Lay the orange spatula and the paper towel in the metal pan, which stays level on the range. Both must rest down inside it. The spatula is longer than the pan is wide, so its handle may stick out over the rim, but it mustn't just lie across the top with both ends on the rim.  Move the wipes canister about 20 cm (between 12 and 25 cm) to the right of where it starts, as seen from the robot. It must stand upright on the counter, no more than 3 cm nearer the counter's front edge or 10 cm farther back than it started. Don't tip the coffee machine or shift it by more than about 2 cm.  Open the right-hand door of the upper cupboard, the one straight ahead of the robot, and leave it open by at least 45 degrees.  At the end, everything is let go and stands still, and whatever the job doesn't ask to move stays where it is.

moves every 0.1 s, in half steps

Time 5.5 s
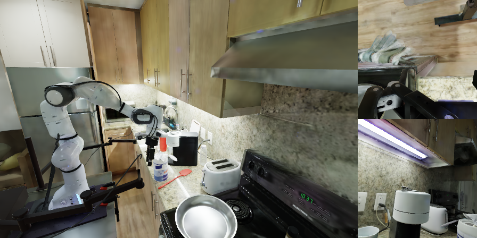C518 R459640460485594469471526592088e359534461

R503524518505494496495
R506548534508490491495
R507570550514484490490
R501584558515482489494
R499584559517482488495
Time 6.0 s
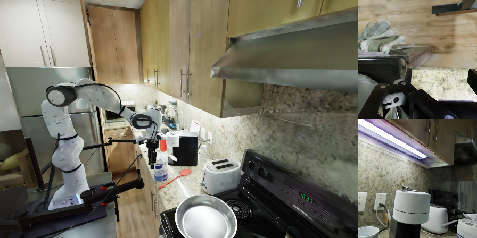C518 R462649467493596473467523591077e361535462

R497584557517482488493
R499582557517482488493
R499580557517482488494
R499580559517480488494
R499580559517480488493
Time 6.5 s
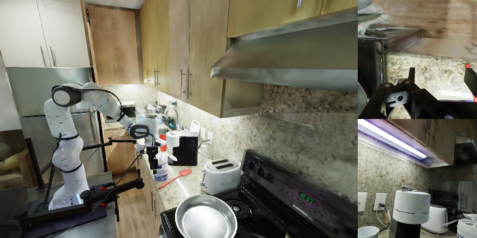C518 R464664478505598482459518589067e365535464

R499580559518480490493
R501580556516482491494
R503582556516482491494
R505580555515482489495
R505584555515482489494
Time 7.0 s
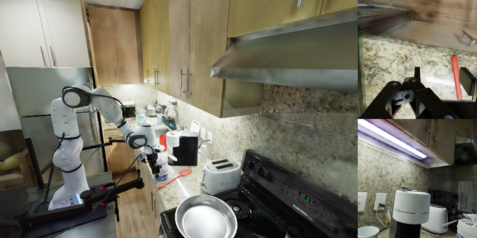C518 R465679488514599493450513586057e374538467

R506584555517480488494
R507580550516480491495
R507574544520478490500
R509564535522478491495
R510554524520480492495
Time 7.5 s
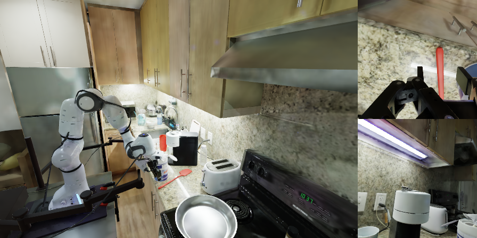C518 R467693499521598507441507580048e386544470

R507536508515486493500
R508528504513488494500
R506522506511488495500
R505520509511488495500
R504520507511488495500
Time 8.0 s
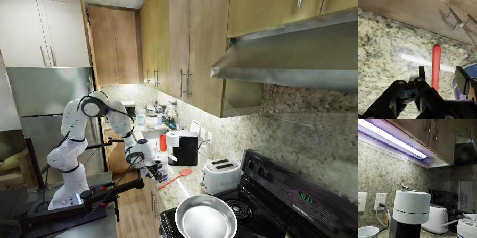C518 R468698501523596517435502576046e395548465

R504520507509490495500
R506520505509490495500
R506518506509490495500
R506516506508490498500
R507510502506492498500
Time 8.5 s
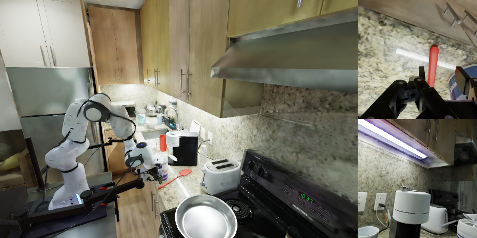C518 R468702503524594522432500573046e399551461

R508504500503494497500
R508500500
R506498500
R504498501
R504498499
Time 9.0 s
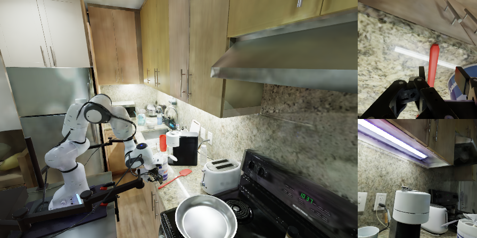C518 R469702503524594524431500572046e401552459

R503500497
hold
hold
hold
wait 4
R501504502500500500495
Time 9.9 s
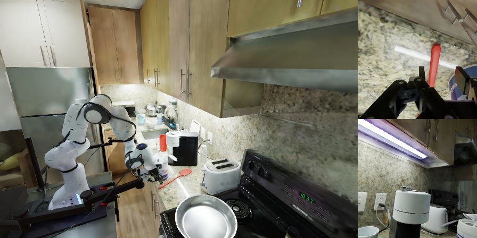C518 R469702503525594524430500572046e401553459

R504510505500502500495
R504512505
R507516508
R507518508
R509518508
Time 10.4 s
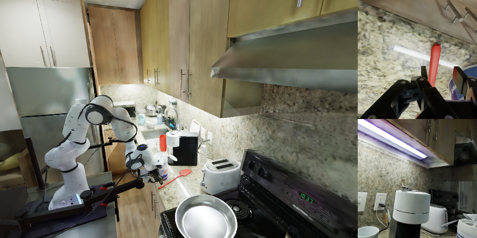C518 R470704504525594525430499572041e403554459

R509518508
R509520508
R508518506
R509518508
R509518508
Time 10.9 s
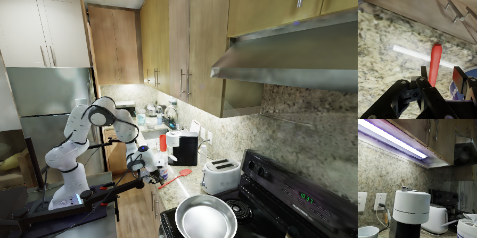C518 R471707505525594525430499571041e405556460

R509518508
R509518508
R509520508
R508518506
R508518506
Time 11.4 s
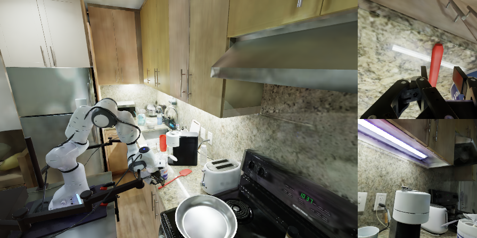C518 R472709507525594525430499571041e408559462

R508520506
R508518504498506501500
R506518505498506501500
R505516503
R505516503
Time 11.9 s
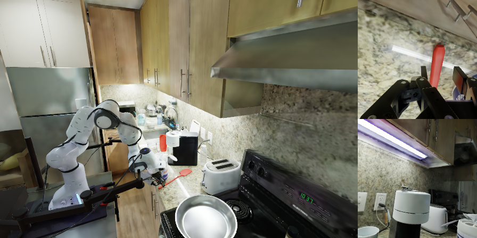C518 R473712508525594525430499571041e410561463

R504516501
R504516501
R504516501
R504514501
R504514501
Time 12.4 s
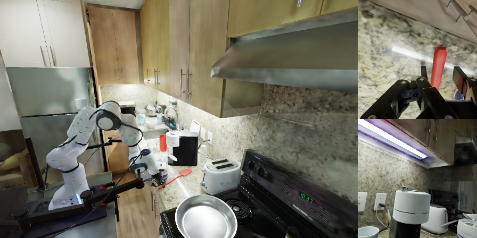C518 R473714508524594525430499572041e411563463

R503514501
R503516501
R502516499
R502516499
R502516499
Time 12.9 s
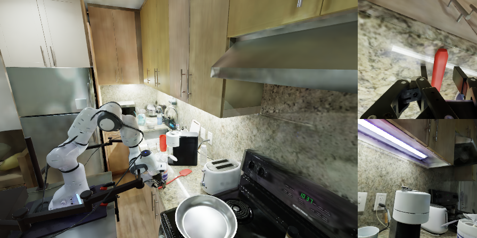C518 R474716508525593525430499572041e412564464

R499520498
R499522498
R497526497
R500500500500500500500
hold
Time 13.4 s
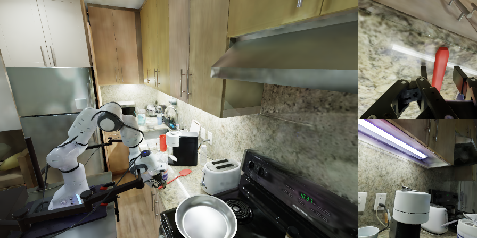C518 R474716509526593526430500572041e413564464

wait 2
R499500498
R499498498
R499498498500500500460
R500498500500500500460
R498498501500500500462
R497500499498500501472
